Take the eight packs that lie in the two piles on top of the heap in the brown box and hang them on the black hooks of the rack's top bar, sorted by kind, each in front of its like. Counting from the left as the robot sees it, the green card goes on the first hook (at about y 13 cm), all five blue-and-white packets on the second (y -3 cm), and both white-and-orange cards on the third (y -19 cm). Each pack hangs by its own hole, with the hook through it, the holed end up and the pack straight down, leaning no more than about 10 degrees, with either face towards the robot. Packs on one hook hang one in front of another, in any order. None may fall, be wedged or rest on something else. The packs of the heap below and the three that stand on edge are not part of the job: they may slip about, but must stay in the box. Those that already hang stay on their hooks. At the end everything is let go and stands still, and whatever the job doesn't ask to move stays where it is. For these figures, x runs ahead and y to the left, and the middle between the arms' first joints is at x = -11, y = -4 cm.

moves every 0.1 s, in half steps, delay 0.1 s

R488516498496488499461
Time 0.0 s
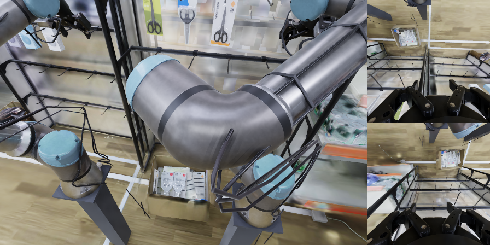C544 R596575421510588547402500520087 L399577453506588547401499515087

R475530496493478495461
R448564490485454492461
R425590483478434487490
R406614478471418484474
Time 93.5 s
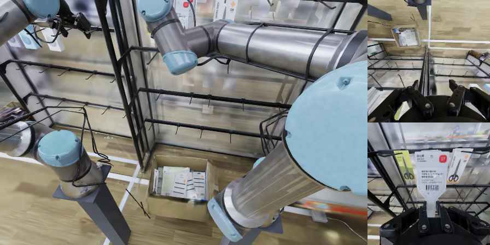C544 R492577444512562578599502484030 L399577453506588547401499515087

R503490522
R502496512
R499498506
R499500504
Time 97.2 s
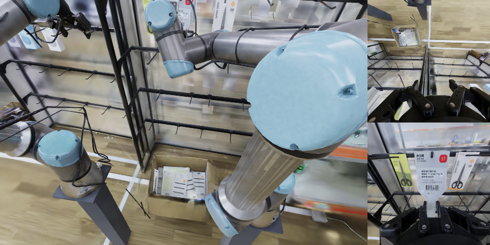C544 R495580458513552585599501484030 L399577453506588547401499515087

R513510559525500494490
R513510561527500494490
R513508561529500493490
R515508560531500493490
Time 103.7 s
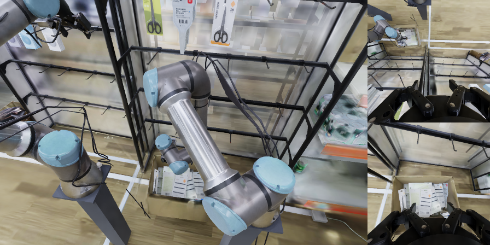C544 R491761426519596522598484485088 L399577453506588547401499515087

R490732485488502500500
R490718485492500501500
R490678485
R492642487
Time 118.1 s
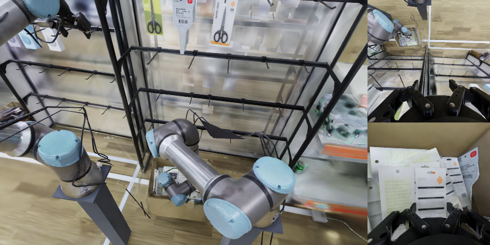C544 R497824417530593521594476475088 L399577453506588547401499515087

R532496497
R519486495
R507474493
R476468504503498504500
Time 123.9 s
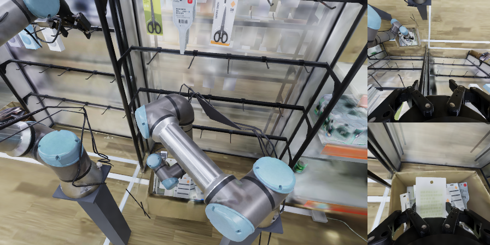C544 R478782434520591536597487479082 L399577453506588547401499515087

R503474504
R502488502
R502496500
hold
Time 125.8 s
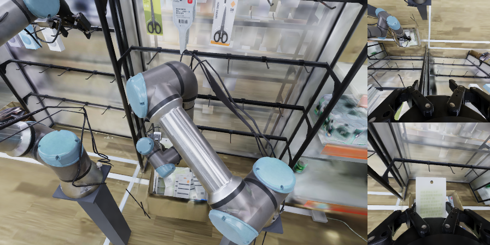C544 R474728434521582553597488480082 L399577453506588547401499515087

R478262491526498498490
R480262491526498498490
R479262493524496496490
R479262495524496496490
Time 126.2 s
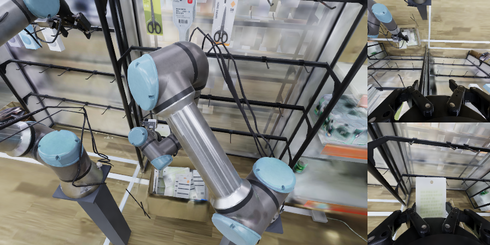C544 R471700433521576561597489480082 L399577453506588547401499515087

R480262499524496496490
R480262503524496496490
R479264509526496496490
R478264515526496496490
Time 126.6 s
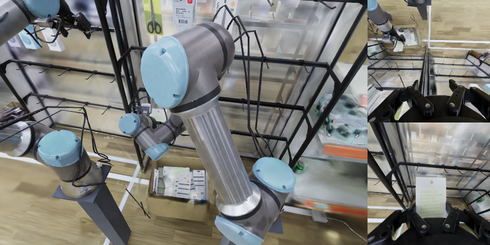C544 R468671433521570569598489481082 L399577453506588547401499515087

R475262524526496498490
R476262530526496498490
R475262538526496498490
R476264542526496496490
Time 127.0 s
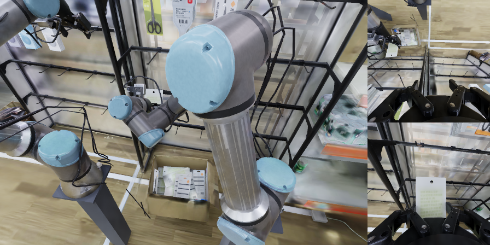C544 R466643436521561576598490481082 L399577453506588547401499515087

R475266550526496496490
R474266557526496496490
R473268563526496496490
R474268569526496498490
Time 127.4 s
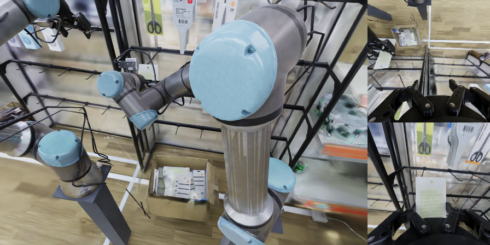C544 R462616442520553583598491482082 L399577453506588547401499515087

R475270573526498498490
R475270575524498498490
R477278572524498496490
R478286570524498496490
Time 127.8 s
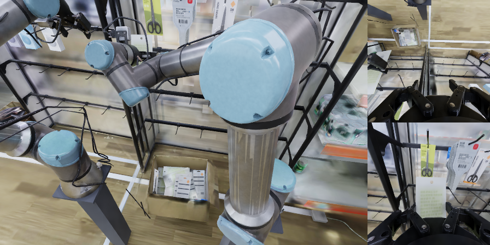C544 R459588451519544588598492482082 L399577453506588547401499515087

R485322571520498497490
R491356574516498498490
R497402573510498498490
R503436572
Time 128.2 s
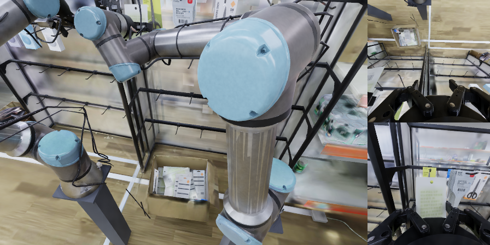C544 R457567460519536591598492483082 L399577453506588547401499515087

R502462554
R502480536
R501490520
R500496510
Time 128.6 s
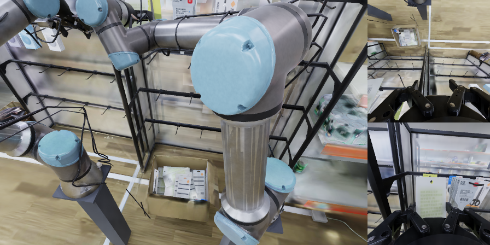C544 R458563466519535592598492483082 L399577453506588547401499515087

R499500506
hold
hold
hold
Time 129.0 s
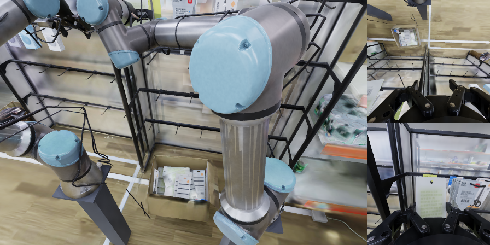C544 R458563467519535592598492483082 L399577453506588547401499515087

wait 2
R502502502
R505504505
R505506509
R506508513
R506510515
R505510517
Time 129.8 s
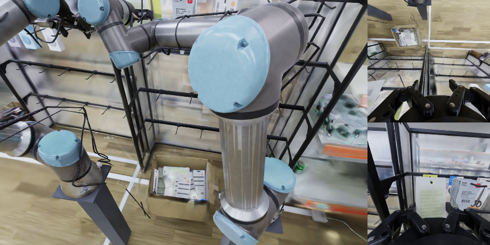C544 R458563468519535592598492483082 L399577453506588547401499515087

R505510517
R505510517
R504508512
R501504508
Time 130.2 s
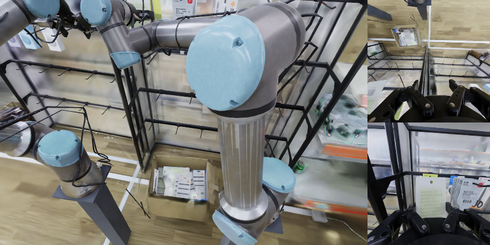C544 R459565470519535592598492483082 L399577453506588547401499515087

R501502504
hold
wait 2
R502502510506502499490
R503504518512502500490
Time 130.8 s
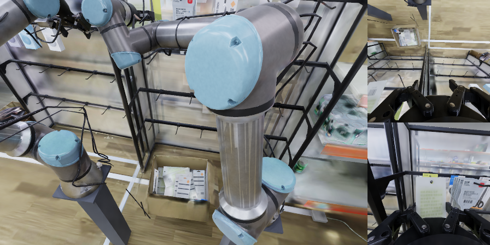C544 R459565470519535592598492483082 L399577453506588547401499515087

R504506526518502499490
R507508531522502499490
R507512533526502498490
R507512535526502498490
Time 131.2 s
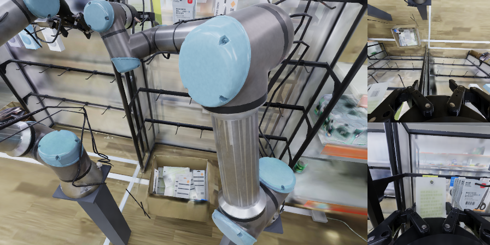C544 R459565474519528594598493482082 L399577453506588547401499515087

R509510543528502500490
R510508549528502500490
R510504553530500499490
R511502557530500499490
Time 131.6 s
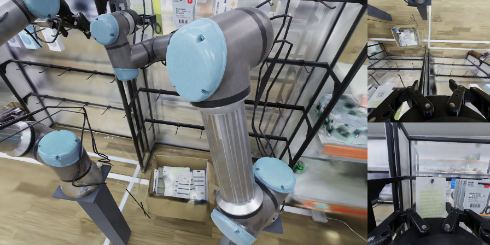C544 R460566479520517597598495481082 L399577453506588547401499515087

R511502559528500498490
R511502559524500498490
R511502561518500499490
R511502561514500500490
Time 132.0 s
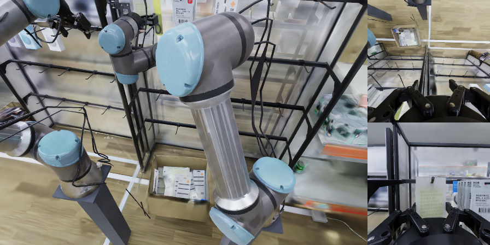C544 R461566486520505598598497480082 L399577453506588547401499515087

R511502559512500500490
R510502555510500500490
R508502541508500499490
R506502527
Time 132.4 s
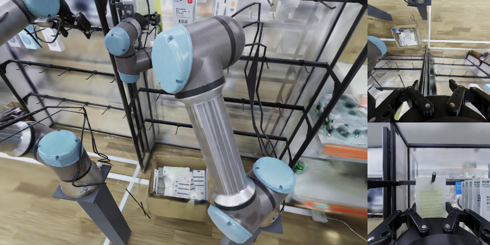C544 R462567493520501598598498480082 L399577453506588547401499515087

R504502516
R501500508
hold
hold
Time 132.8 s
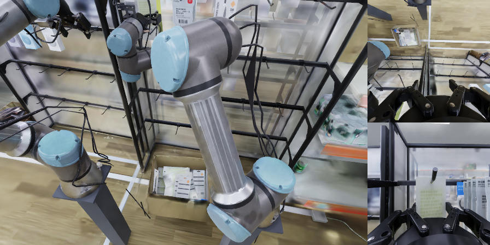C544 R463567495520499598598498480082 L399577453506588547401499515087

hold
hold
hold
R500500498500500500514
R500500498500500500507
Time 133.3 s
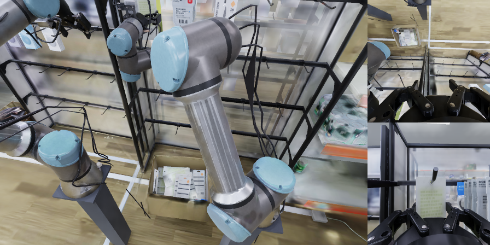C544 R463567495520499598598498480082 L399577453506588547401499515087

R500500498500500500507
R500500498500500500507
hold
hold
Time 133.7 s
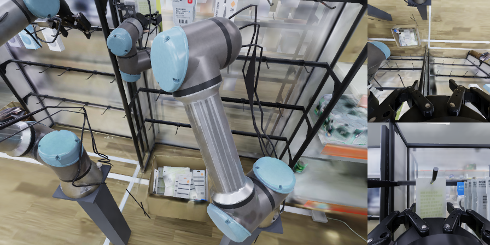C544 R463567495520499598598498480087 L399577453506588547401499515087

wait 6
R497498482
R495500466
R490502445
R485502427
R481506402
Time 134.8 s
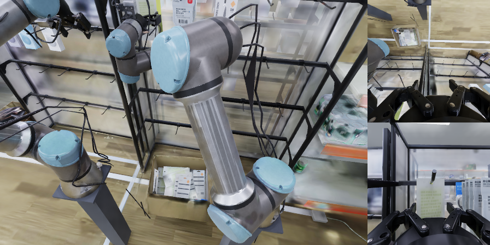C544 R462567491520499598598498480087 L399577453506588547401499515087

R477510378
R474520346498500500500
R472530320
R479564313488500502500
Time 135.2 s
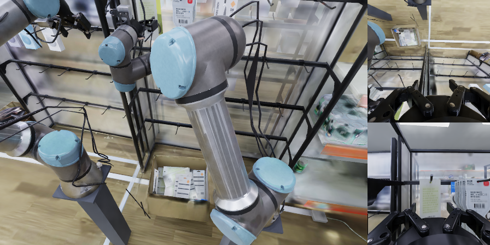C544 R459568475520499598598498480087 L399577453506588547401499515087

R486596314480502503500
R502638342466502505500
R514672368458502504500
R526696393450504506500
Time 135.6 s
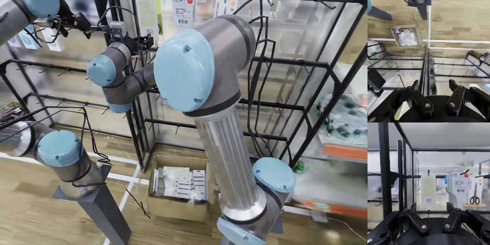C544 R457581454520509598598498480087 L399577453506588547401499515087

R533712410446504504500
R538720419444504505500
R539726425444504507500
R542728431444504507500
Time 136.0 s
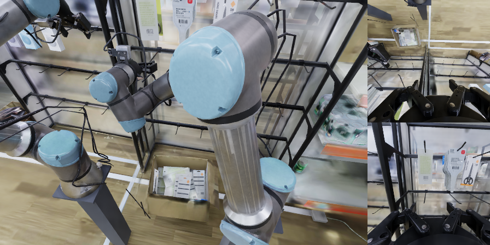C544 R461606444521531593598495480087 L399577453506588547401499515087

R545730434444504507500
R547730440446504506500
R548730446448504506500
R549730450450504506500
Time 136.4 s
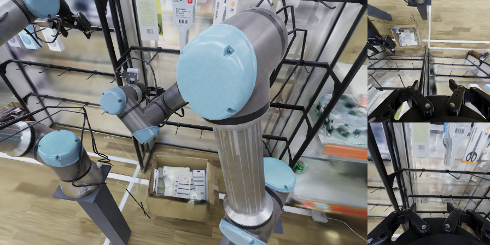C544 R466633436520551583598494480087 L399577453506588547401499515087

R550734456452504503500
R553734462454504503500
R554732467456502505500
R556732471458502504500
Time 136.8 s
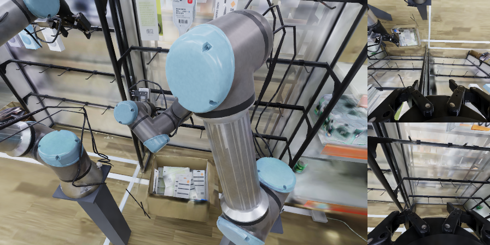C544 R472660432520567571598491480087 L399577453506588547401499515087

R557732473458502504500
R557732475460502504500
R557732477460502504500
R557732477460502504500
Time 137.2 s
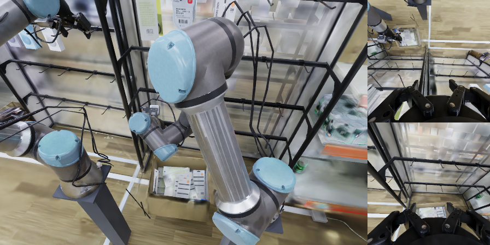C544 R478688429519578559598490481087 L399577453506588547401499515087

R557732477460502504500
R557732477460502504500
R557732477460502504500
R555730477460502506500
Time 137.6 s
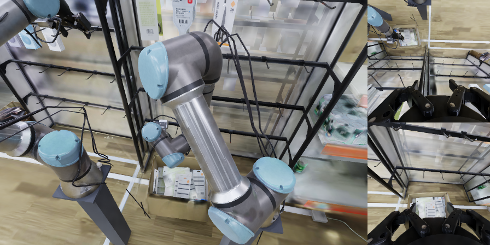C544 R485715426519587545598489482087 L399577453506588547401499515087

R555730477460502506500
R551732478462502506500
R549732478464502503500
R541734478468502503500
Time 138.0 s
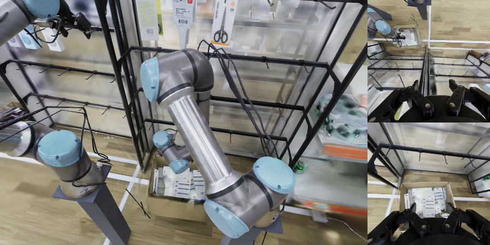C544 R491743424517594531598488483087 L399577453506588547401499515087

R535734478472502502500
R523736478478502503500
R515736479482502503500
R507724481488502502500
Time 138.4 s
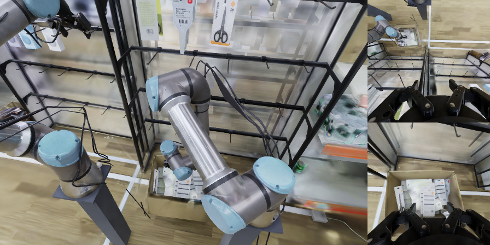C544 R494770422516597520598487484087 L399577453506588547401499515087

R499712482492500501500
R498674484
R496640486
R496594488
